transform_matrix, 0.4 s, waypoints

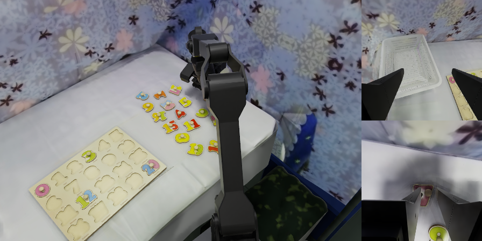R 407 -521 19, 7 -33 -94, -97 -26 2, 25. L 353 231 289, 77 -1 -64, 0 -100 1, 86. Camera -126 -18 698, 55 -38 -74, -60 -80 -3
right matrix: 0.249 -0.966 0.069 0.407 -0.907 -0.258 -0.334 -0.521 0.340 0.021 -0.940 0.019; gripper: 0.025
left matrix: 0.638 -0.002 0.770 0.353 0.009 -1.000 -0.010 0.231 0.770 0.013 -0.638 0.289; gripper: 0.086

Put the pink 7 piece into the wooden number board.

right matrix: 0.251 -0.966 0.068 0.407 -0.907 -0.259 -0.331 -0.522 0.337 0.022 -0.941 0.020; gripper: 0.000
left matrix: 0.638 -0.001 0.770 0.353 0.009 -1.000 -0.009 0.231 0.770 0.013 -0.637 0.289
